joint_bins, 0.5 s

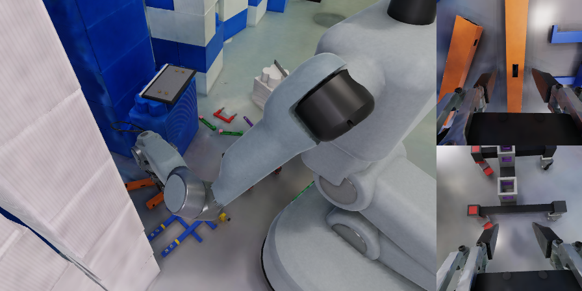R joints -40 31 -41 97 16 -15 -31, 296 -153 102, 8 51 -86, 99 -16 0, 54. L joints 37 -60 4 -56 45 9 68, 458 328 21, 0 -1 -100, -100 -3 0, 55. Camera -143 566 1000, 50 -44 -75, -66 -75 0

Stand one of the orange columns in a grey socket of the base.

128 128 128 128 128 128 128 137 127 127 129 132 128 127 127 0
